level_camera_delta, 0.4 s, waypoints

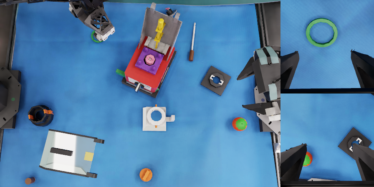R 250 556 132, -44 90 -1, -13 -5 99, 60. L -135 730 375, -2 100 -1, 70 0 -72, 67. Camera 790, 1 97 22, 100 -1 0

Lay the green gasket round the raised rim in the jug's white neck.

R514506506496510504499 L501494505501498498501
